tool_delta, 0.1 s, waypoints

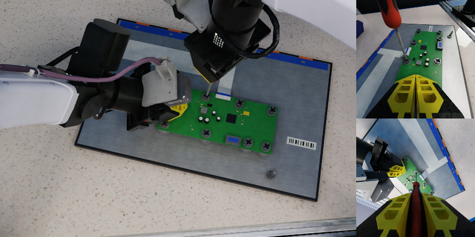R 71 555 309, -4 100 3, 75 1 66, 18. L 16 667 292, 83 55 7, 3 7 -100, 0. Camera 711, 2 93 37, 100 -2 0

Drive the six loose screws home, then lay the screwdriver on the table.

R502503511499499613482 L475515505495492493500
